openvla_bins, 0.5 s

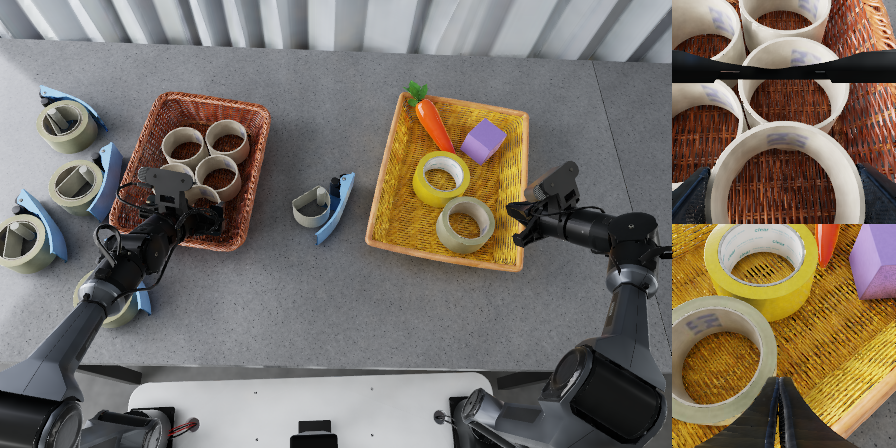R 323 -27 849, -46 -22 86, 79 -55 28, 0. L -257 -36 867, 10 -36 93, 98 18 -3, 82. Camera 868, 4 -40 -92

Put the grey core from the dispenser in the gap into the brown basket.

123 124 132 128 126 123 87 127 128 127 128 128 129 242
